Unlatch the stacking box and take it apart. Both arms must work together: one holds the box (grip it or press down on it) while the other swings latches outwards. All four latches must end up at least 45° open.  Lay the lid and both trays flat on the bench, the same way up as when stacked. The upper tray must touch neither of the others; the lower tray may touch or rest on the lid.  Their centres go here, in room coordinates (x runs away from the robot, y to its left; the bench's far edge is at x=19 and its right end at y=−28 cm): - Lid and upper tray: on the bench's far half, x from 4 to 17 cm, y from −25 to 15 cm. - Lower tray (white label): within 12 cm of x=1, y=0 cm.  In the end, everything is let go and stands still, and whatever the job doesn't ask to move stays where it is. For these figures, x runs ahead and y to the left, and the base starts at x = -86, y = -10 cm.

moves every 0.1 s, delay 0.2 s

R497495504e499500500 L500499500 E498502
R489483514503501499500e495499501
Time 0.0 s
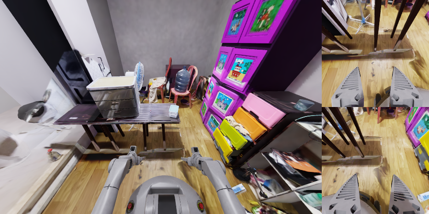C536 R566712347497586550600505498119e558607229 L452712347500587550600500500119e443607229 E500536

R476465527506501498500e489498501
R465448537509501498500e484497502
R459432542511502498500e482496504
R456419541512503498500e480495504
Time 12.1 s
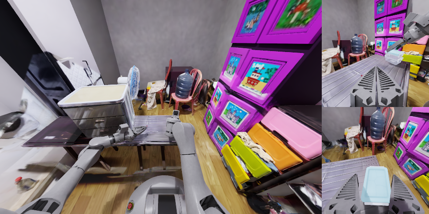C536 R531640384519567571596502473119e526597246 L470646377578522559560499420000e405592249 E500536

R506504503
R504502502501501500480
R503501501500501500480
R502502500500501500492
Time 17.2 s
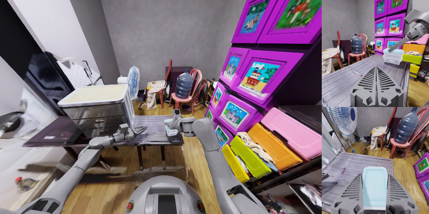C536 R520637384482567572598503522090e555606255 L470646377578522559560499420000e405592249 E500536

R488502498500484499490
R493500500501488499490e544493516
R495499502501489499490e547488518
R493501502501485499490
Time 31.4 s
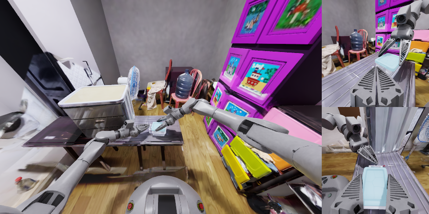C536 R491642381426567508511501599090e589578297 L475647383576530558561499421000e405591253 E500536

L498495500498500503500
L504490499497500504500
L504489499497499505500
L504489498497499505500
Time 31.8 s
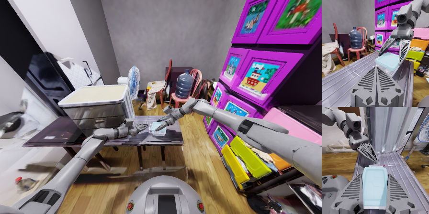C536 R491642381426567508511501599090e589578297 L474645383575535556560499420000e403589253 E500536

L504490498496499504500
L504489499496499504500
L503491500497499504500
L507494500498499503500
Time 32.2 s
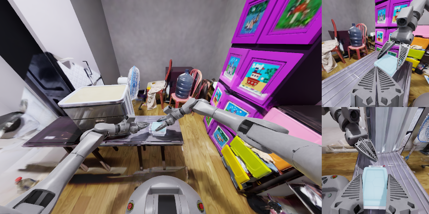C536 R491642381426567508511501599090e589578297 L476640382572543555561498421000e400587252 E500536

L511498498498498502500
L514500497498498502500
L515501497498498503500
L515502497498498503500
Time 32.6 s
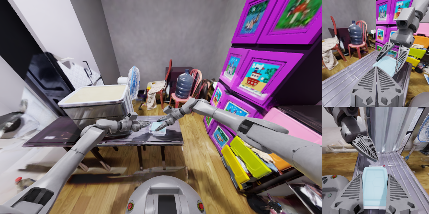C536 R491642381426567508511501599090e589578297 L479637382569547555563498422000e400586253 E500536

L514501498499497503500
L509500499
L509505498499499501500
L509511498
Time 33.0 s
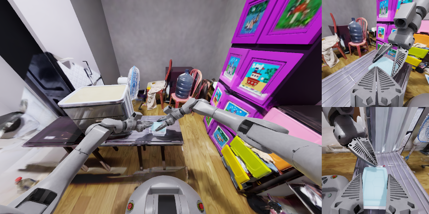C536 R491642381426567508511501599090e589578297 L485637381566551556565499424000e401588254 E500536

L508510499
L503508501
L500509502
R499499500500499500521 L499506502
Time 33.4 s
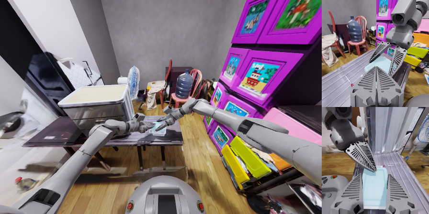C536 R491642381426567508511501599090e589578297 L488640380565552555565498424000e403589254 E500536

R499498500500499500521 L499504501
R503493500500500500515 L498504500
R506486502 L498504500
R509483503 L498504501
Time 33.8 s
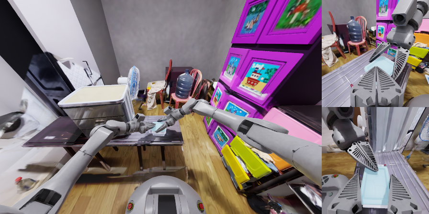C536 R492644380426567506510502599107e589578297 L489641380565551555565498424000e403590254 E500536

R508480505 L498504500
R507480505 L499503500
R509484505502505505460 L499503500
R511487504503509509460 L499503500
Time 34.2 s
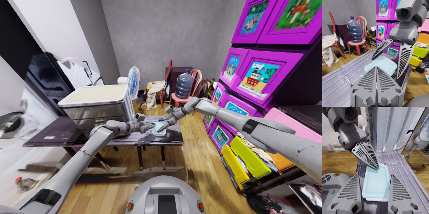C536 R495641379427568506510502599109e593578295 L489641380565551556565499424000e403590254 E500536

R512496500502509508474 L499503500
R512497499503509508460 L498503500
R512494500504511509460 L498503500
R512497498502509508475 L499503499
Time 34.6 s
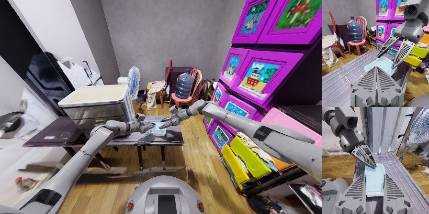C536 R500637380423561517520499598054e600580288 L489641381565551556566499424000e403590254 E500536

R512499498502509508479 L499503499
R512496501504510509480 L499503500
R512499499503509508500 L499503500
R511500499502509508500 L498503499
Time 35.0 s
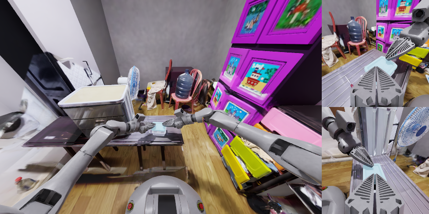C536 R505637380420552530534497594001e607584277 L489641381565551556566499424000e403590254 E500536

R510498501503508508500 L498503499
R510499501502508507500 L499503500
R509498502502507506500 L499503500
R507497502502506506500 L499503499
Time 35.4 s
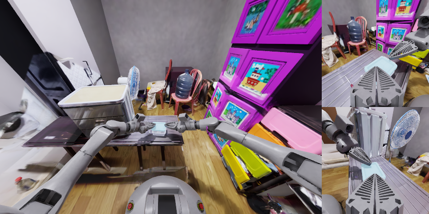C536 R510639379419543541544498590000e611586266 L489641381565551556566499424000e403590254 E500536

R507496503502506506500 L499503499
R508496504502506505500 L498503500
R508496504502506505500 L498503500
R507495505502505505500 L499503499
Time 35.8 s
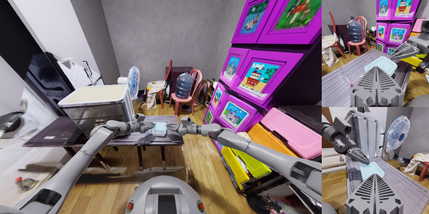C536 R512640378420537548551499586000e612588260 L489641381565551556566499424000e403590254 E500536

R507495505502504504500 L499503499
R506494506502504503500 L499503500
R505494506501504503500 L499503499
R505494506501504504500 L498503499
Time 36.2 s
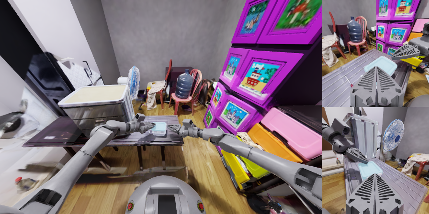C536 R515641377422533553556499583000e612589256 L489641381565551556566499424000e403590254 E500536

R505493506502504504500 L498503500
R505493506502503503500 L499503499
R504493506501503503500 L499503499
R504493506501503503500 L499503500
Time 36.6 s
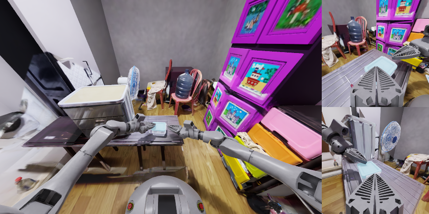C536 R516642377423530556559500581000e612590254 L489641381565551556566499424000e403590254 E500536

R504493506501503503500 L499503499
R505493507502504503500 L499503499
R505493507502504503500 L498503500
R505494506501503503500 L498503500
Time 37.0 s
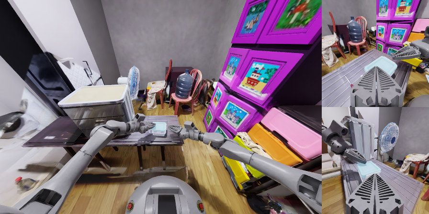C536 R517642377423528558561501580000e611591252 L489641381565551556566499424000e403590254 E500536

R505493506501503503500 L499503499
R505493506502503503500 L499503499
R505493506502503503500 L499503499
R505494507501503503500 L499503499
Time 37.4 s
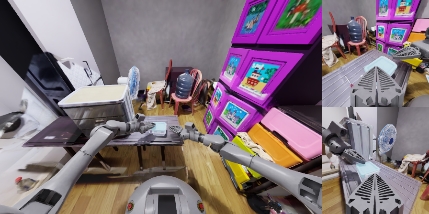C536 R518642377424526560563502578000e611591251 L489641381565551556566499424000e403590254 E500536

R505494507501503502500 L498503500
R504493507 L498503500
R503492507 L499503499
R502491507 L499503499
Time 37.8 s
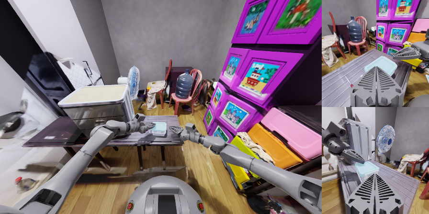C536 R519643377425524562564502576000e610592249 L489641381565551556566499424000e403590254 E500536

R502491507 L499503499
R501494504 L499503499
R501496503 L499503500
R501498502 L499503500
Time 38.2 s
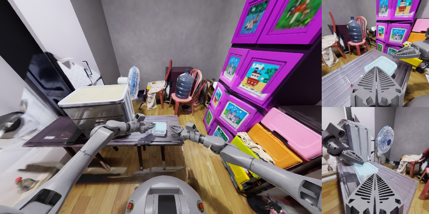C536 R519642378426523563565502576000e610592249 L489641381565551556566499424000e403590254 E500536

L498503499
L498503499
L499503499
L499503499
L499503499
L499503499
R497505501 L499503499
R495511501 L498503500
R492514500 L498504499
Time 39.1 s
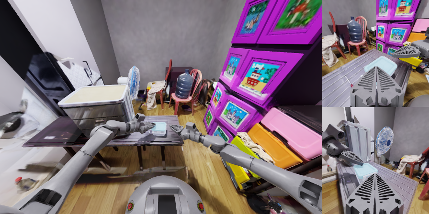C536 R519641379426523563566502575000e610592250 L489641381565551556566499424000e403590254 E500536

R490516498 L499504499
R490515498 L499504499
R492512498 L499504499
R488508498 L499504499
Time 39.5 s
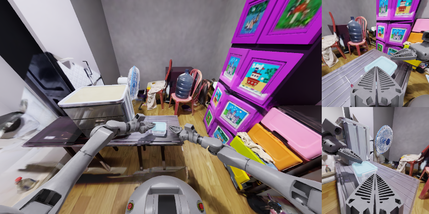C536 R518646380427522564566503575000e606595250 L489641381565551556566499424000e403590254 E500536

R484506498 L498504499
R486505498 L498504499
R490506499 L499504499
R491508498 L499504499
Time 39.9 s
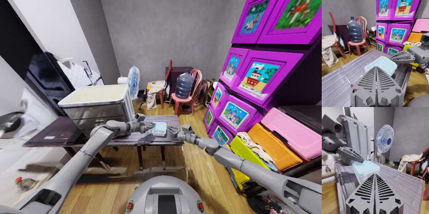C536 R514647380426521564566503575000e603597251 L489641381565551556566499424000e403590254 E500536

R492511496 L499504498
R493513494 L500504498
R496511494 L500504498
R501507496 L500504498
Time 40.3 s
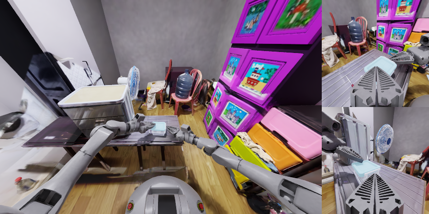C536 R512649381427522565567503575000e602598252 L488641381565551557566500425000e403590254 E500536

R502507496 L500504497
R503507496498499497500 L500504497
R504507496498499496500 L500504498
R505507496498499497500 L501504498
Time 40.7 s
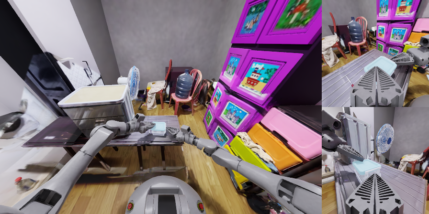C536 R513650381426522564566503575000e601598252 L488641381565551557566500425000e403590254 E500536

R505510497497499496500 L500504497
R505511497496500496500 L500504497
R504510497497500497500 L500504498
R503512497497499497500 L500504498
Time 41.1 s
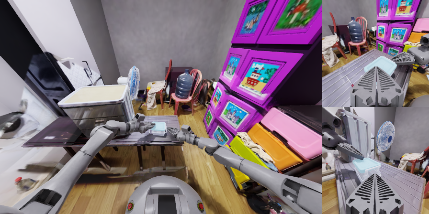C536 R514650380427525563566502575000e604597252 L488641381565551557566500425000e403590254 E500536

R502513498497499497500 L500504497
R502513498498500497500 L501504497
R501512497 L501504498
R501511496498499498500 L501504498
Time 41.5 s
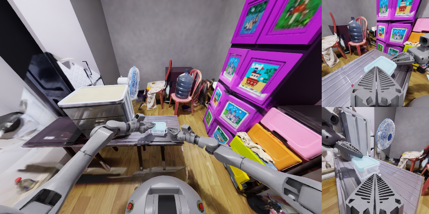C536 R515652381428528563566502575000e604596253 L488641381565551557566500425000e403590254 E500536

R501511495498499498500 L501504497
R500510495498499498500 L501504497
R501509495498499498500 L501504498
R501506496 L501504498
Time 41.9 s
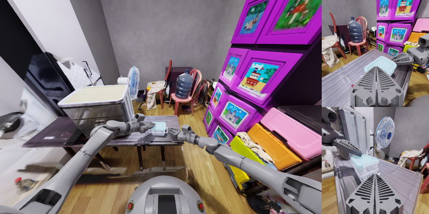C536 R516654381428530563566502575000e605596253 L488641381565551557566500425000e403590254 E500536

R501505496 L501504497
R501504497 L500504497
R502504497499499498500 L500503498
R502504497 L501503497
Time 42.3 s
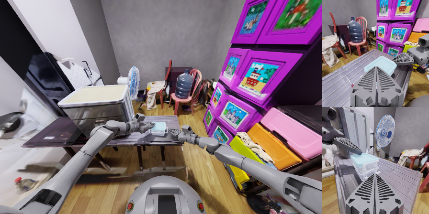C536 R517654380428531562566502575000e605595253 L488641381565551557566500425000e403590254 E500536

R502503498 L501504497
R502503498 L501504498
R503503498 L501504497
R503503498498500499500 L501504497
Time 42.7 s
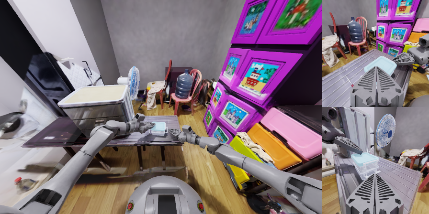C536 R518655380428532562566501575000e606595253 L488641381565551557566500425000e403590254 E500536

R503502498 L500503498
R503502499 L500503497
R503503499 L501504497
R501503499 L501504497
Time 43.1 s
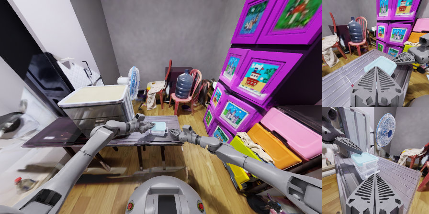C536 R519654380429533562566502575000e607594253 L488641381565551557566500425000e403590254 E500536

R501503499 L501504498
R501503499 L501504498
R501503499 L500504497
R500503499 L500503497
R500502499 L501503497
L501504497
